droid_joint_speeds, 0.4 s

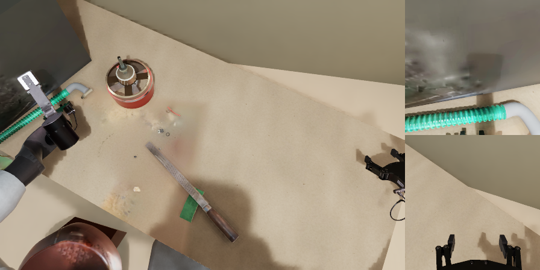R joints 0 29 33 -97 -7 41 66, 468 -426 134, 76 33 -56, 39 -92 -1, 71. L joints -52 62 78 -75 -115 0 51, 524 540 15, 51 50 -70, 71 -71 0, 23. Camera 163 16 961, 34 5 -94, 14 -99 0

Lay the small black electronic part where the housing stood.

[0.00, 0.00, 0.00, 0.00, 0.00, 0.00, 0.00, 0.00, 0.00, -0.01, 0.00, 0.01, 0.00, 0.00, 0.00, 0.95]
